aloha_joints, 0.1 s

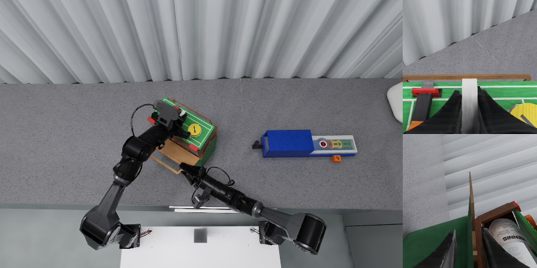R joints 62 77 -36 4 -39 -74, 222 53 181, 57 82 1, 23 -17 96, 20. L joints -32 88 -104 -4 50 3, 378 51 306, 71 -49 -51, -56 -83 1, 12. Camera -1 -4 1056, 38 -1 -92, -3 -100 0
[-0.556, 1.543, -1.812, -0.077, 0.867, 0.055, 0.12, 1.077, 1.339, -0.636, 0.064, -0.672, -1.283, 0.20]

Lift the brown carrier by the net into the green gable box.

[-0.561, 1.555, -1.764, -0.077, 0.827, 0.055, 0.00, 1.077, 1.339, -0.636, 0.064, -0.672, -1.283, 0.20]
